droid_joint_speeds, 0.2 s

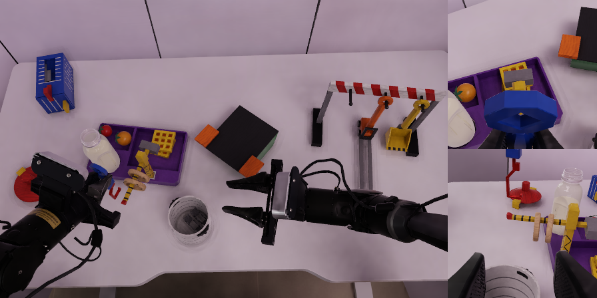R joints 29 93 -29 -58 -59 21, 217 7 207, 19 96 -19, 98 -18 5, 37. L joints -15 43 -31 -7 29 15, 239 228 246, 75 -28 -60, -41 -91 -9, 14. Camera -6 7 850, 44 2 -90, -1 -100 -3

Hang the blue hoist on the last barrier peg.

[0.09, 0.03, -0.37, -0.47, 0.30, -0.07, 0.62, -0.15, -0.02, 0.07, -0.48, -0.11, 0.97, 1.00]
